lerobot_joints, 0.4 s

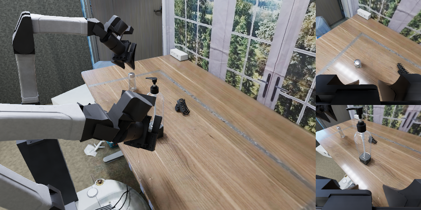R joints 1 67 45 -20 -29 -24, 308 -176 126, 64 50 -59, 62 -79 0, 74. L joints -2 101 91 -39 -15 -29, 456 259 173, 65 24 -72, 49 -86 15, 57. Camera 97 -627 603, 42 71 -56, 86 -51 0
{"right_j1.pos": 1.2, "right_j2.pos": 66.9, "right_j3.pos": 44.6, "right_j4.pos": -20.0, "right_j5.pos": -29.0, "right_j6.pos": -23.8, "right_grip.pos": 100, "left_j1.pos": -2.0, "left_j2.pos": 101.5, "left_j3.pos": 91.4, "left_j4.pos": -38.7, "left_j5.pos": -15.3, "left_j6.pos": -29.5, "left_grip.pos": 77}

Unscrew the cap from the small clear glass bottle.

{"right_j1.pos": 1.2, "right_j2.pos": 66.9, "right_j3.pos": 44.6, "right_j4.pos": -20.0, "right_j5.pos": -29.0, "right_j6.pos": -23.8, "right_grip.pos": 100, "left_j1.pos": 2.5, "left_j2.pos": 117.3, "left_j3.pos": 116.2, "left_j4.pos": -60.9, "left_j5.pos": -16.0, "left_j6.pos": -36.0, "left_grip.pos": 78}
